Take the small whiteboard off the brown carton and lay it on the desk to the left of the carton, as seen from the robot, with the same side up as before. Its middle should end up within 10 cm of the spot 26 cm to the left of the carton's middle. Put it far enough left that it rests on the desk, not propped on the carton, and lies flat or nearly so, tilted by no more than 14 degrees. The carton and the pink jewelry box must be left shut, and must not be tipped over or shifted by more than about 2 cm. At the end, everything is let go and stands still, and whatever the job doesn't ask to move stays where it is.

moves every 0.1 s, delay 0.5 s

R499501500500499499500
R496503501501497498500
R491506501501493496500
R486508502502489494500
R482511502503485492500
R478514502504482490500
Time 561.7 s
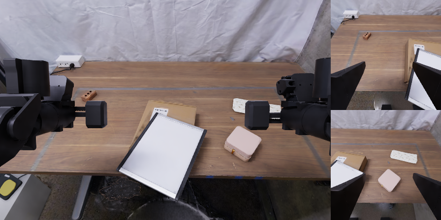C546 R566587330502564577600498499087 L441591335501566575600500499086

R475516500505480488500
R472518498506478487500
R469520497508476486500
R467522494509474485500
R466522491511474484500
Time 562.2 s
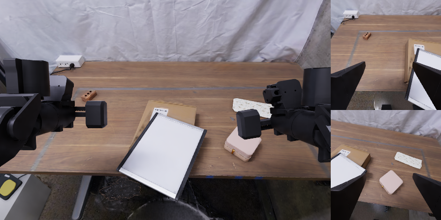C546 R561591331495562578598488515087 L441591335501566575600500499086

R466523488512473483500
R466524485514473483500
R466525481515472484500
R467525478516473484500
R470524476517473484500
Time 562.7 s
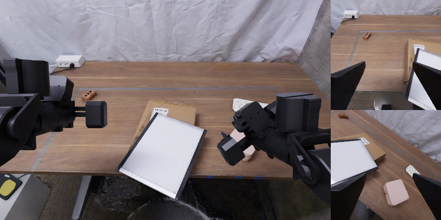C546 R546602329476556579578463550087 L441591335501566575600500499086

R472523474517474485500
R475523472518476486500
R478521471518477487500
R481520471518478488500
R483518471517480490500
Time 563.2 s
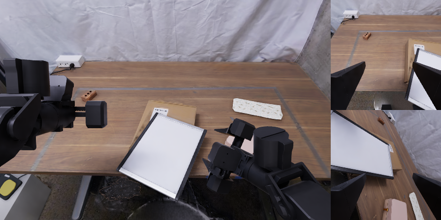C546 R529615321453547575534432565087 L441591335501566575600500499086

R486517473516483492500
R489514475514485493500
R492511479512487494500
R494508483510490495500
R496506487508493497500
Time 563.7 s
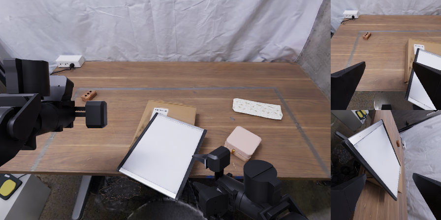C546 R518626307434539564492411546087 L441591335501566575600500499086

R497503492505496499500
R499501497
hold
hold
hold
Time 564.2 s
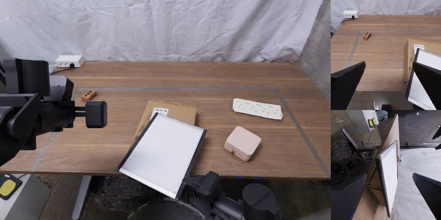C546 R513632296424534555474406522087 L441591335501566575600500499086

hold
R496503504501499502494
R493505507503499504494
R494503507503500503500
R493504507503500504493
R492506509503500504489
R494502505503499504500
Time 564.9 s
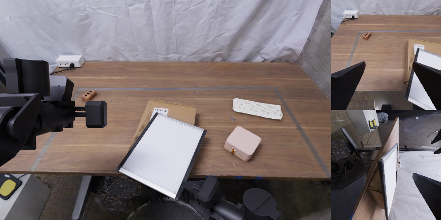C546 R512633295423533554473406519084 L441591335501566575600500499086

R495503505502499503490
R494506506502500503489
R493505507502500504493
R493505506502500504492
R495504506502500503493
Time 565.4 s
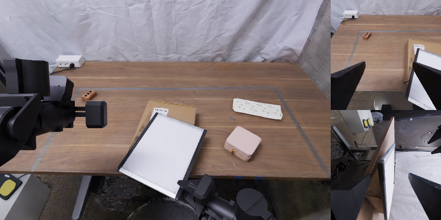C546 R509635299420525555479403513071 L441591335501566575600500499086

R496502504
R498501503501500501460
R499501502500500500460
R500500501500500500467
R500499500500500500488
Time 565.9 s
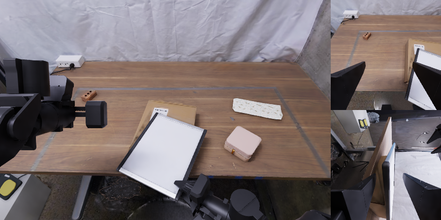C546 R506638301419519555485402511049 L441591335501566575600500499086

R500500500500500500491
R500501500500500500491
R501501500499500500491
R500490500501500503491
R500479500503500506491
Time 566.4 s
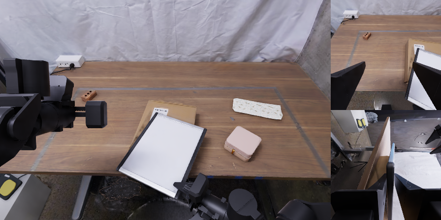C546 R505638302418517555486401509010 L441591335501566575600500499086

R500472500505500507491
R501472500505500507492
R501484500503500504493
R500493500
hold
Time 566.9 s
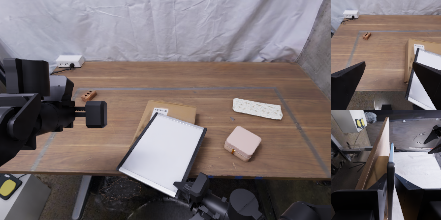C546 R505635302418514555488401508009 L441591335501566575600500499086

R500498501
hold
hold
hold
hold
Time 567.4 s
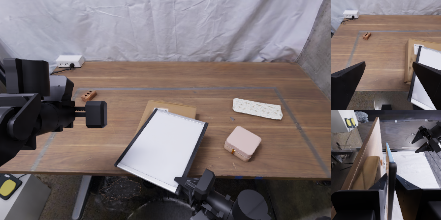C546 R505627302417506556495400504008 L441591335501566575600500499086

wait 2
R497499502
R490498507
R480497514
R470497520501500501493
R461496523
R452497524501499501493
R445500523501498501493
R439503519
R436504514501499502493
R435507508
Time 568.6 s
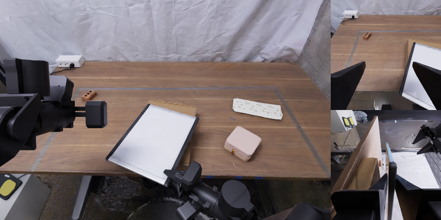C546 R496626308417505556496400503008 L441591335501566575600500499086

R437508502501499502493
R441509497
R449510495501499501493
R458509493500499501493
R469507494
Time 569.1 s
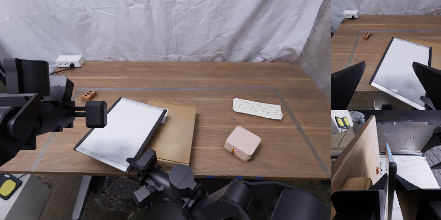C546 R466628318416503554497400501008 L441591335501566575600500499086

R482504496
R493502498
hold
hold
hold
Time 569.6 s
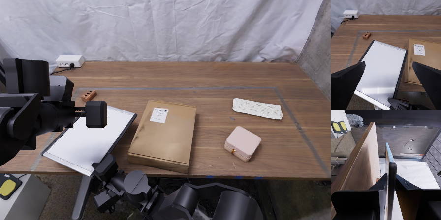C546 R440633316414501552499400500008 L441591335501566575600500499086

hold
R499511501501499501493
R498537501
R499558500501500501493
R501551499
R502524499
R500504499
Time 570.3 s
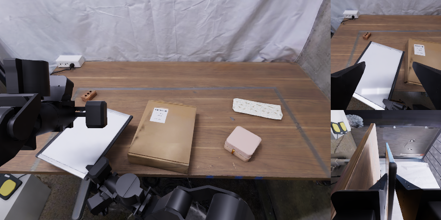C546 R437635315415500552499400500008 L441591335501566575600500499086

hold
hold
hold
hold
R500501500
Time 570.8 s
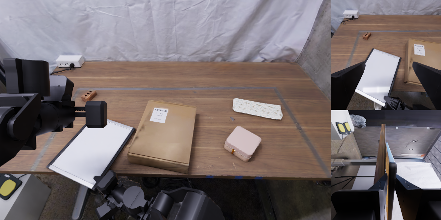C546 R438653315414499552500400499008 L441591335501566575600500499086

R500504500
R500504500500501501493
R500505500
R500505500
R501504500
R501504500
R500506501
R500507501
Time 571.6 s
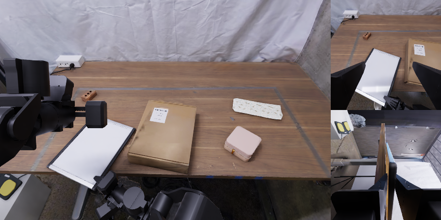C546 R438654315415498552501400498008 L441591335501566575600500499086

R500500500
R500500500500500500493
R500502500
R500502500
R500502499500500500540
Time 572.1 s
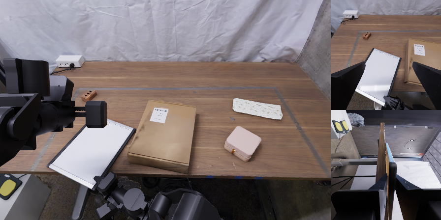C546 R437655315415497553502400497008 L441591335501566575600500499086

R501502500500500500540
R501503500500500499540
R501503500499500499524
R500503499499500499505
R501504500
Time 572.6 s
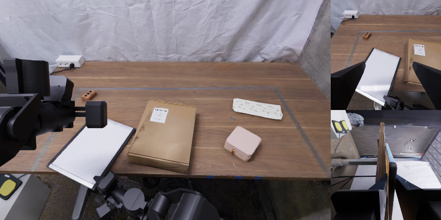C546 R437654315415496553503400497011 L441591335501566575600500499086

R501502500
R501503500
R501503500
R509495494499500499527
R518489490498500498527
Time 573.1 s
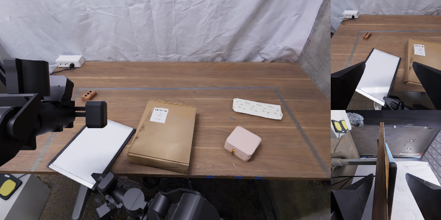C546 R437654315415496553502400497060 L441591335501566575600500499086

R525482485498500497514
R529479483497500495500
R526480483498500496500
R522481487
R512490493
R505499498
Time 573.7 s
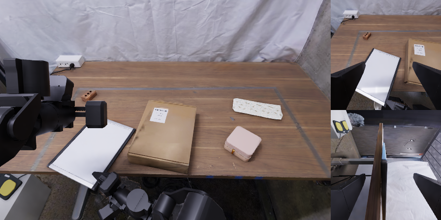C546 R442650313415498553501400498088 L441591335501566575600500499086

R501503500
R501503500
R501503499
R501503499
R501503499
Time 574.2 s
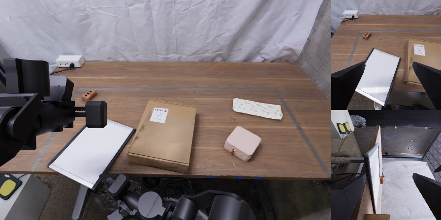C546 R451641306415501553498400499087 L441591335501566575600500499086

R500503499
R501503500
hold
R501502500
hold
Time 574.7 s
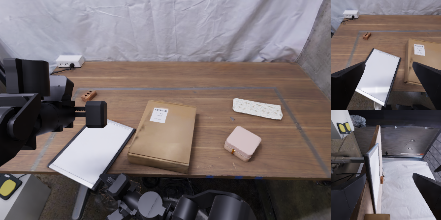C546 R451641307415501553498400499087 L441591335501566575600500499086

R500502499
R500502499
R501502500
R500502500
R500502500
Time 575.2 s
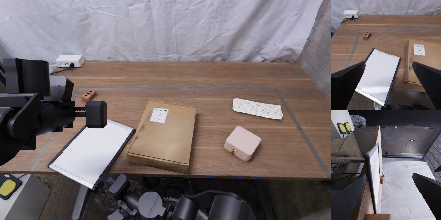C546 R451641307415501553498400499087 L441591335501566575600500499086

R500502499
hold
R500502500
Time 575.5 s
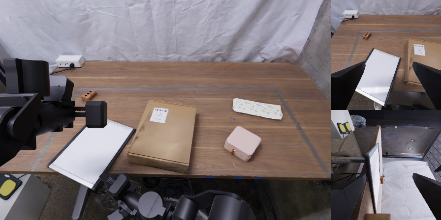C546 R451641307415501553498400499087 L441591335501566575600500499086

R500502500
R501502500
R500502499
R500502499
R501502500
R501502500
done
